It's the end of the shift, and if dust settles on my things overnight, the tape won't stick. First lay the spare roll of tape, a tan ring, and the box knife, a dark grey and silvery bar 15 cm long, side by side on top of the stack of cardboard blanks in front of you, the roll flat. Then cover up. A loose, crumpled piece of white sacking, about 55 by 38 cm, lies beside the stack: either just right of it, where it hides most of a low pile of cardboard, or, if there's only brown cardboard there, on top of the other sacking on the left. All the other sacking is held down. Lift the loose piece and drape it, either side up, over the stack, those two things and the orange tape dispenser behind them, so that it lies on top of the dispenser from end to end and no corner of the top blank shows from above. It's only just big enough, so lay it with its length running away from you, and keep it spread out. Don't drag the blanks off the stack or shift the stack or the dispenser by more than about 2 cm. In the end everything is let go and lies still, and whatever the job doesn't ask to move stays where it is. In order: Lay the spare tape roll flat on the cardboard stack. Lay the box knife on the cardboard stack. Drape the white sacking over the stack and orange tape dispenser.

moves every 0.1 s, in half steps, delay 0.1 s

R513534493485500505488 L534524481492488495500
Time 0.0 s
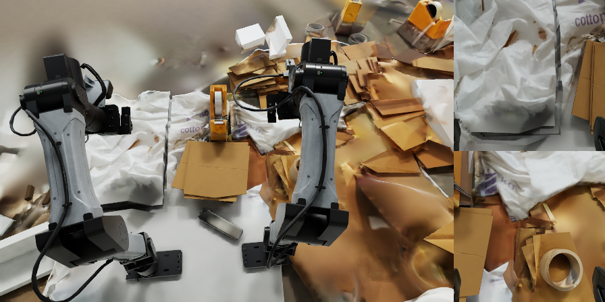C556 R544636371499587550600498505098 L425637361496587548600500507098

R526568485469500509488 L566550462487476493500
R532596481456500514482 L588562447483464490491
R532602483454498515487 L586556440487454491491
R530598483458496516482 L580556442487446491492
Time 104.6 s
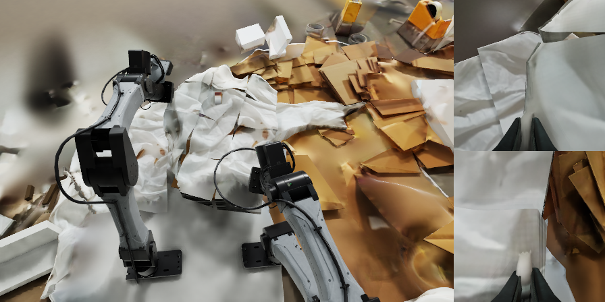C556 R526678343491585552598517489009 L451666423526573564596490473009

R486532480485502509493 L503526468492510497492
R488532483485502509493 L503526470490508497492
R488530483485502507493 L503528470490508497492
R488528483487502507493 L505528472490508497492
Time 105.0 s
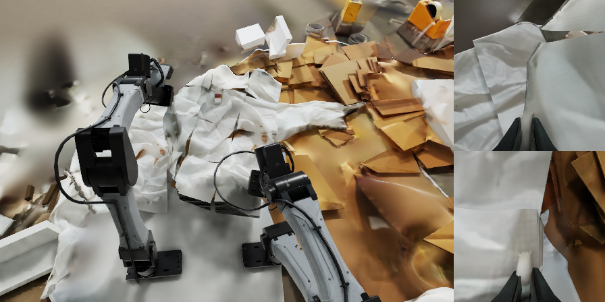C556 R526680341490586549598518488009 L451668421527574562595489472009

R490530483487502507493 L505532470490508497492
R490530483487502507493 L505534470490508497492
R489526485487500507493 L505530474490506497492
R491520489489502505493 L504522476492506497492
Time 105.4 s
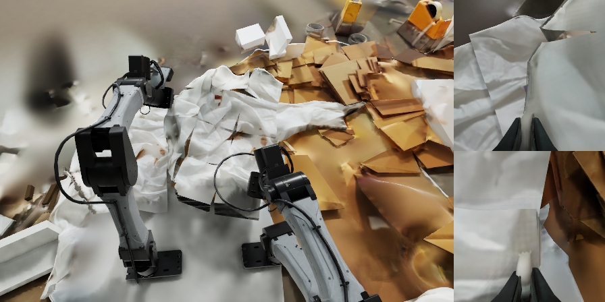C556 R525681340489588547597519487009 L451670420528575560595489471009

R491520491491500505493 L502520478494506497492
R491520491491502505493 L502520478494506497492
R491520491491500505493 L504520478494506497492
R493516491492500503493 L502518478494504497492
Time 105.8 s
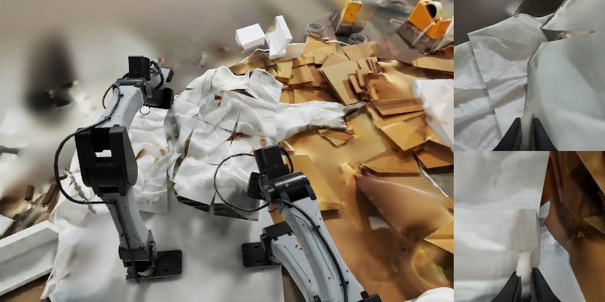C556 R525682339489588545597519487009 L451672420528575559595488470009

R494510495 L504510484
R496506498 L501500490
L501494492
L501492494
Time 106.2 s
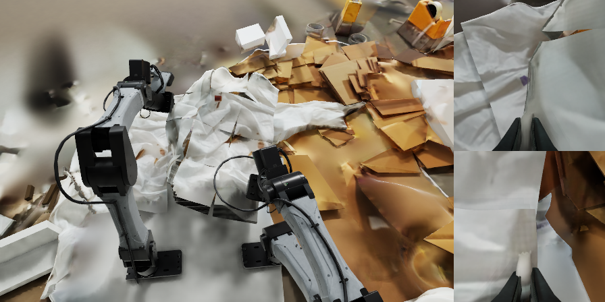C556 R524684338488590543597520486009 L451674418529577557594486470009

L502492496
L504494498
L504498498
L504500498
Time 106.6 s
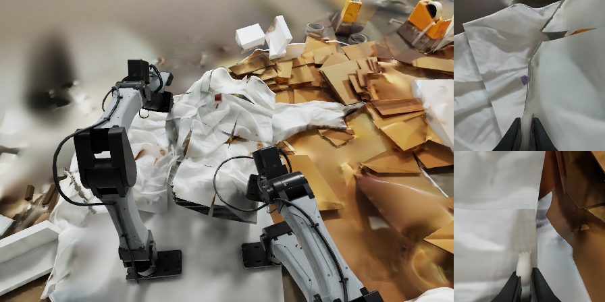C556 R524684338488590543597520487009 L451673418529576558594487470009

hold
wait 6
R496506504 L504508500
R489516505 L504514498
R487520505 L506518499
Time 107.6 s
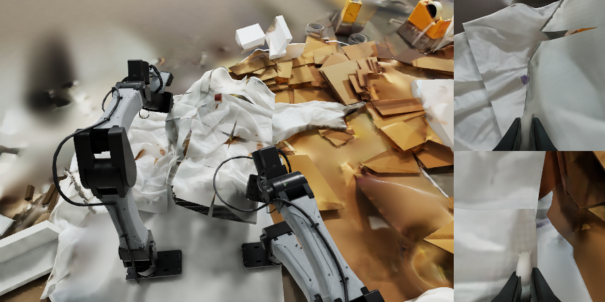C556 R523685338488590542597520487009 L451674417529576558594487470009

R489520505 L506518499
R494512503 L504508500
R498506504 L504502502
R500500504502500504514 L500498504500502500514
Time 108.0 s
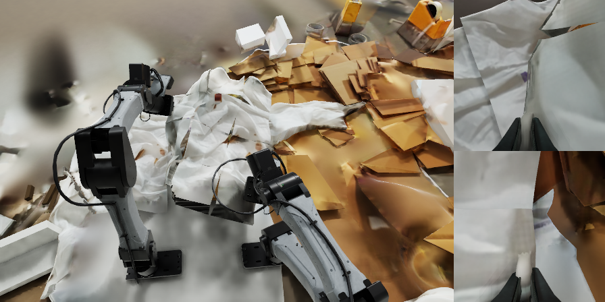C556 R523687338489590542597519485009 L451676417529576558594487470009

R502500504502498502511 L497498506500502500510
R506498503504498502517 L493498507500502500516
R512494505504498502509 L489498509502502500508
R518474504506500501505 L483476512502502500505
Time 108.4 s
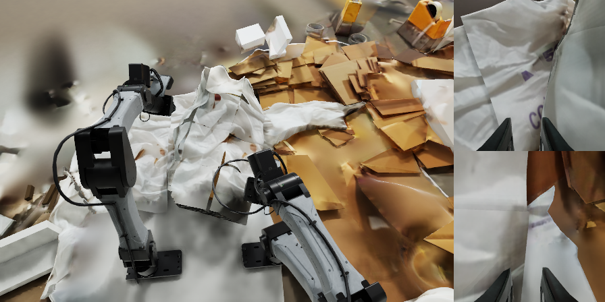C556 R523688338488590541597520485027 L450676417529577557595487471027

R520452502 L480456516
R523428512510496501500 L478434516
R525408529516496502500 L476428516508504501500
R537404550515490495509 L462434482502496502509
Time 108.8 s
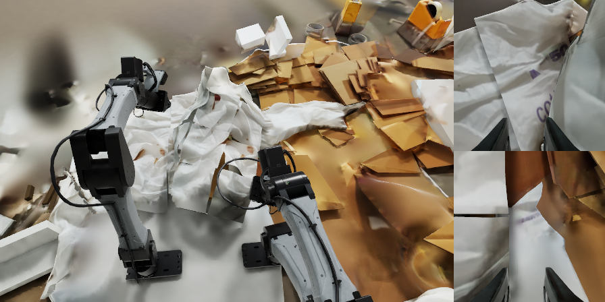C556 R528682337489591539596519482027 L445669416527578557595487473027

R548400565513484491509 L448430457501488506509
R549404571513482489512 L445424446503484508512
R546414567515478487509 L445418448507484511508
R542420563515480487500 L449436447503486510500
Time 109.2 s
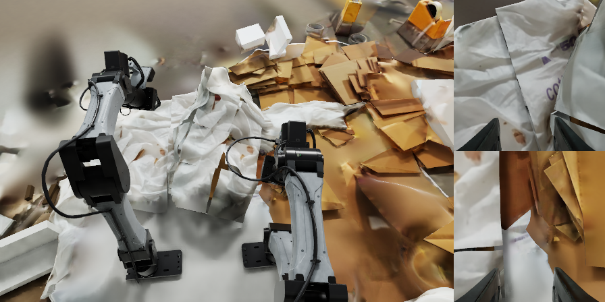C556 R536670347491591540597516485044 L437659407519580557598490481043

R530438545515484489500 L463466468499490508500
R532438545513486489508 L463468468499490508508
R537432548513488489508 L460466460499488508508
R545422557515490489500 L452454453501486510500
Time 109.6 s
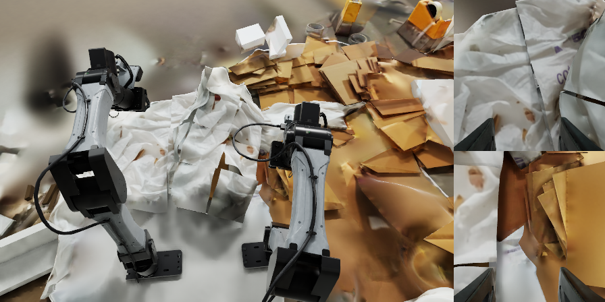C556 R541663354492591540599513491051 L430655399513582555599492489051

R536436544515492491500 L463456464503490508500
R530446537513492491509 L471464473501492508508
R529446533513494491509 L474470479499494506509
R529446533513496491500 L472468481501494506500
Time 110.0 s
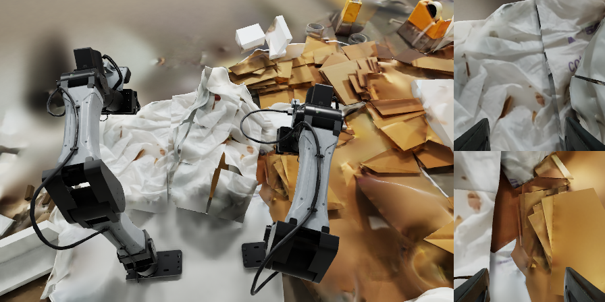C556 R546658360492591541599511494060 L425651392506584554600495496059

R525452529511496491500 L475460485505496509500
R522456522511496493500 L481460488507498507500
R522460520511498493500 L485462492507498507500
R520462518511498493500 L484468494506498505500
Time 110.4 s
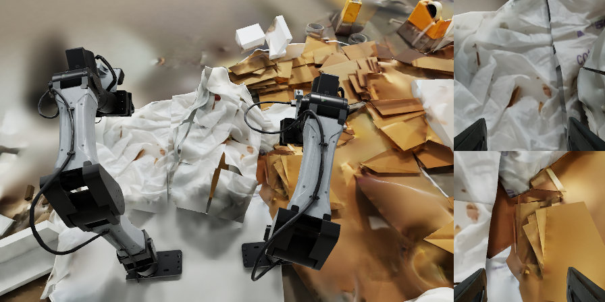C556 R548654363493591541600509496060 L422648388502584554600497499059

R518462518511498495500 L486470495504500504500
R518462518511500495500 L486470497504500504500
R518462518511500495500 L486470497506500505500
R517466514509500495500 L490472501506500505500
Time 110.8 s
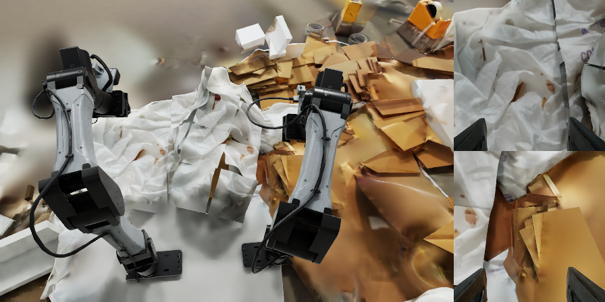C556 R549653365493591542600508498060 L420647386501585553600498501059

R515470510509500495500 L494476501506502505500
R511472507509500495500 L497478506506502505500
R511472507511502495500 L497478506506502503500
R511472507511502495500 L497480506506502503500
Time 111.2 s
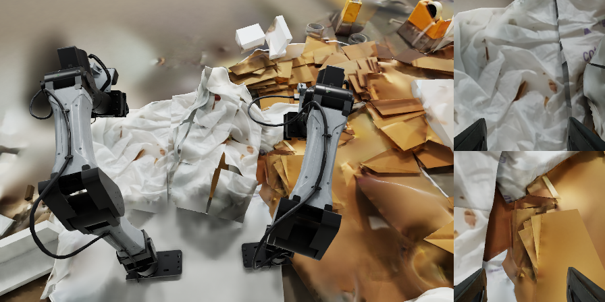C556 R550652365493591542600508498060 L419646386500585553600499502059

R511474507511502495500 L499480506506502503500
R510478505508502497500 L499484506
R506486503506500497500 L500490504
R504490502 L500496502
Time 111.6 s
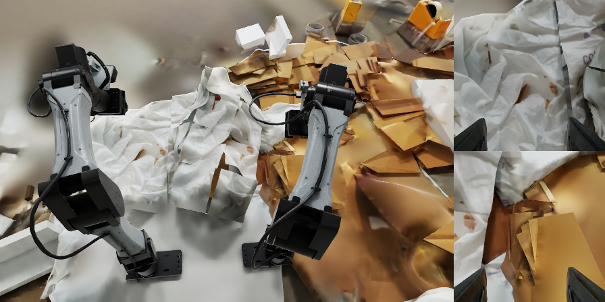C556 R551650366495590544600507497060 L419644387499583555600500501059

R502494502
R502494502
R500494500
hold
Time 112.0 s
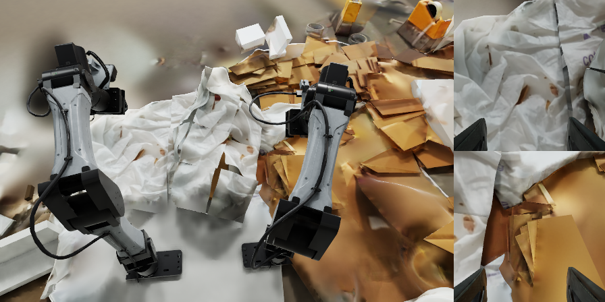C556 R551649366495589545600506498060 L419644387499583556600500501059

hold
hold
hold
hold
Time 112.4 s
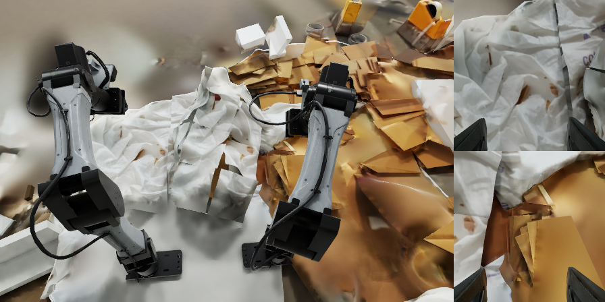C556 R551649366495589546600506498060 L419644387499583555600500501059

hold
hold
hold
hold
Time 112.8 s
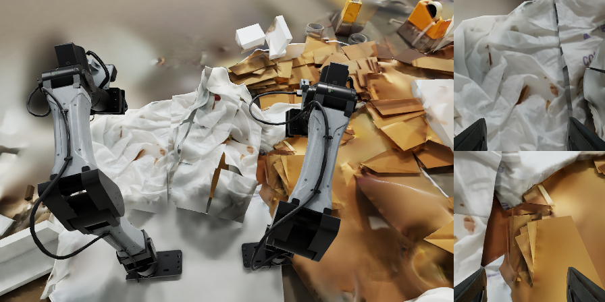C556 R551649366495589546600506498060 L419644387499583555600500501059

hold
hold
hold
hold
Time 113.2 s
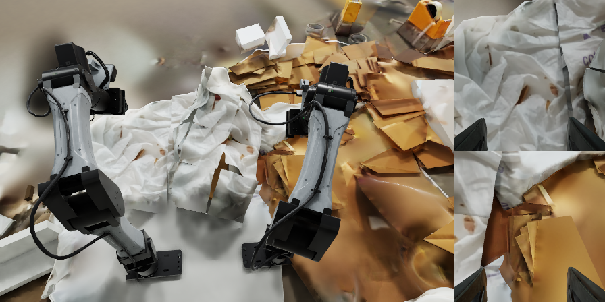C556 R551649366495589546600506498060 L419644387499583555600500501059

hold
hold
hold
hold
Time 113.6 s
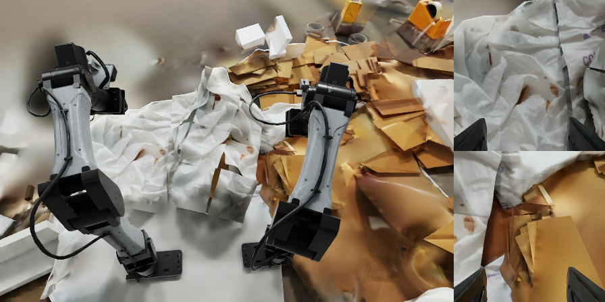C556 R551649366495589546600506498060 L419644387499583555600500501059

done
